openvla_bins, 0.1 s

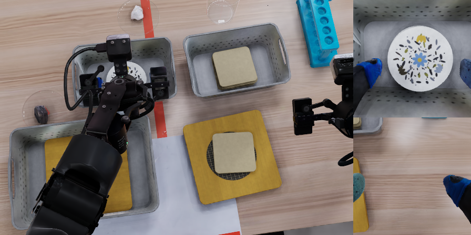R 271 -23 839, -6 -21 98, 99 -11 4, 93. L -102 -74 939, -6 -23 97, 99 -10 4, 94. Camera 903, 0 -30 -95

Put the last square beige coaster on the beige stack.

128 128 128 128 128 128 254 128 128 128 128 128 128 255
